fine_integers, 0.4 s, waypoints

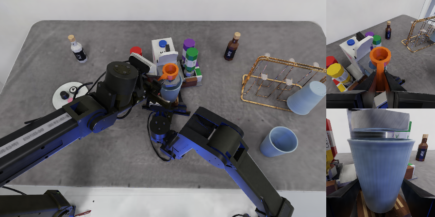R 413 -11 51, 98 -18 -3, -18 -98 0, 68. L 341 20 234, 69 -53 -50, -61 -79 0, 14. Camera -1 -3 726, 46 2 -89, 2 -100 -1
41327,-1055,5136,21612,-1921,20938,6757,34082,2022,23429,23411,-7955,13527,1405

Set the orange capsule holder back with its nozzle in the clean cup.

41315,-1069,5126,21653,-1950,21013,3304,34084,2021,23434,23420,-7945,13510,0
